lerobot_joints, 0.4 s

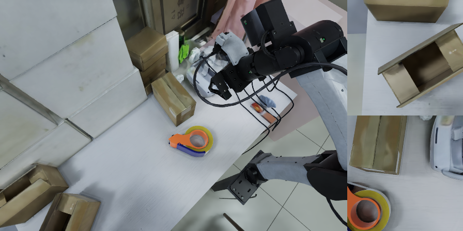R joints -13 77 99 -84 -7 -11, 276 -322 309, 49 1 -87, 0 -100 -1, 98. L joints 14 76 99 -83 5 10, 273 332 315, 51 3 -86, 4 -100 -1, 98. Camera 145 -5 750, 30 -28 -91, -69 -73 0
{"right_j1.pos": -12.8, "right_j2.pos": 76.9, "right_j3.pos": 99.0, "right_j4.pos": -83.8, "right_j5.pos": -7.1, "right_j6.pos": -11.2, "right_grip.pos": 100, "left_j1.pos": 13.7, "left_j2.pos": 75.9, "left_j3.pos": 98.9, "left_j4.pos": -83.2, "left_j5.pos": 5.1, "left_j6.pos": 10.2, "left_grip.pos": 100}

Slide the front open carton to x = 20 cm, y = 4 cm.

{"right_j1.pos": -12.8, "right_j2.pos": 76.9, "right_j3.pos": 99.0, "right_j4.pos": -83.8, "right_j5.pos": -7.1, "right_j6.pos": -11.2, "right_grip.pos": 100, "left_j1.pos": 19.5, "left_j2.pos": 77.5, "left_j3.pos": 95.4, "left_j4.pos": -81.3, "left_j5.pos": 8.2, "left_j6.pos": 3.3, "left_grip.pos": 100}
